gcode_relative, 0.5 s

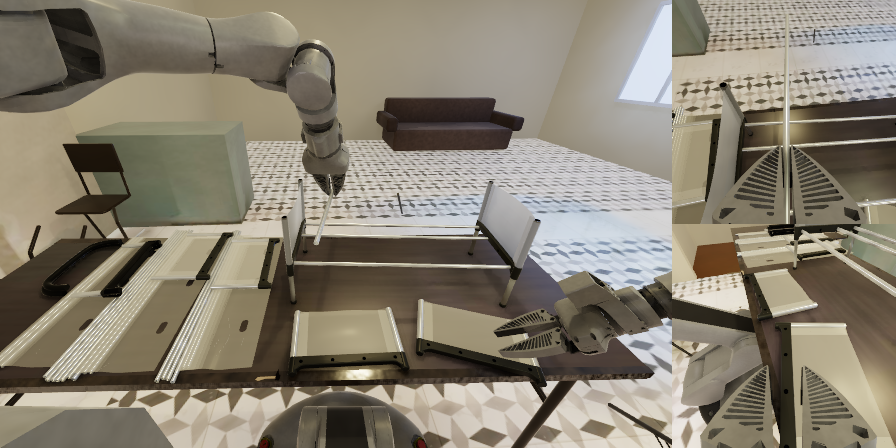R 142 -341 85, 20 69 -69, 96 -28 0, 41. L 437 34 310, 56 -9 -83, -11 -99 3, 9. Base. Camera -236 27 596, 87 0 -50, 0 -100 1

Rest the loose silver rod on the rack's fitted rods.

T1 G91 G1 X0.0 Y0.0 Z0.0 A0.0 B0.0 C0.0 S42.3
T2 G91 G1 X1.8 Y-31.5 Z-114.4 A0.3 B0.0 C-0.3 S0.0
